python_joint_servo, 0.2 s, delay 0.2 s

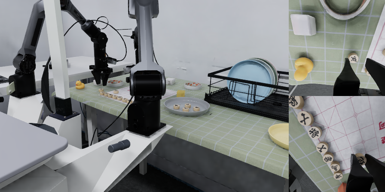R joints 39 125 -83 -2 51 -20, 332 -50 35, 1 1 -100, 84 -54 0, 24. L joints -13 114 -66 0 45 -15, 342 208 45, 0 0 -100, -5 -100 0, 37. Camera -567 -676 372, 79 54 -30, 57 -82 0
right.servo_j([0.676, 2.185, -1.454, -0.028, 0.882, -0.343])
right.gripper.move(0.024)
left.servo_j([-0.220, 1.987, -1.152, -0.008, 0.788, -0.262])
left.gripper.move(0.037)

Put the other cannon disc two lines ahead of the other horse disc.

right.servo_j([0.674, 2.197, -1.422, -0.028, 0.851, -0.344])
right.gripper.move(0.016)
left.servo_j([-0.218, 2.005, -1.119, -0.018, 0.735, -0.262])
left.gripper.move(0.038)
